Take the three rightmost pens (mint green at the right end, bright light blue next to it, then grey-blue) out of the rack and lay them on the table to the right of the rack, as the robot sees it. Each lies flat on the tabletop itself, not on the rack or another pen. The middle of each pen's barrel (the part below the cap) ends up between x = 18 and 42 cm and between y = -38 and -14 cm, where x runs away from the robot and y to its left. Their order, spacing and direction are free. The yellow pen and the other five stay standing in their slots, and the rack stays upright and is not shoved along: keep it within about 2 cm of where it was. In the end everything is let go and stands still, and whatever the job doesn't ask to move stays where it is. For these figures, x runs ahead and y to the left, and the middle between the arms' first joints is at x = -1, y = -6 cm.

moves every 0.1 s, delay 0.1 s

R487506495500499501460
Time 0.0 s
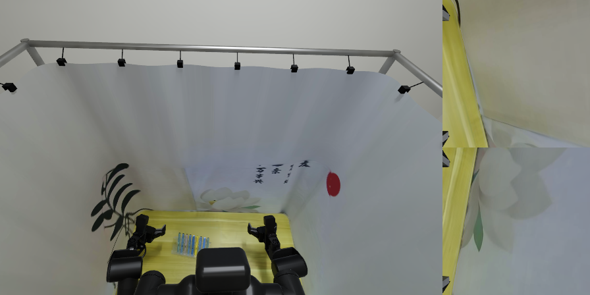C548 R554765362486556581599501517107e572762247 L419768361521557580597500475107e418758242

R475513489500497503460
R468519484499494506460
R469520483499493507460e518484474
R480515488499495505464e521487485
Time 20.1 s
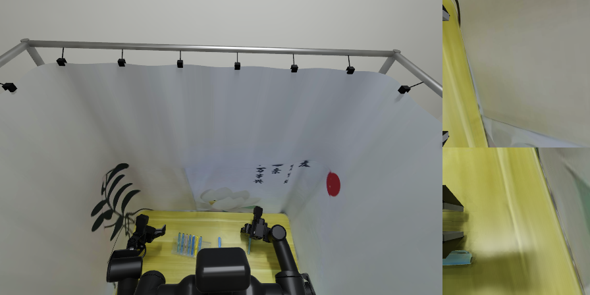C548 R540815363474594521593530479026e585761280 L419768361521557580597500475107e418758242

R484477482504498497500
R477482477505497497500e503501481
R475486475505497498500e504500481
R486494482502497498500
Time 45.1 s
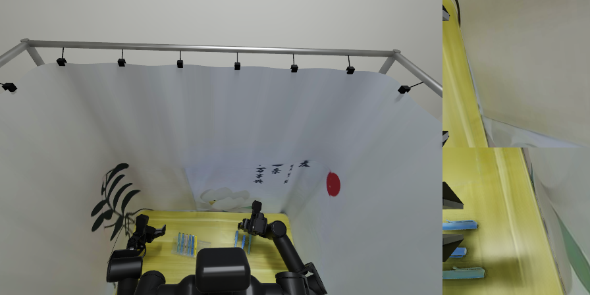C548 R535799363473594520593531479029e594756285 L419768361521557580597500475107e418758242

done
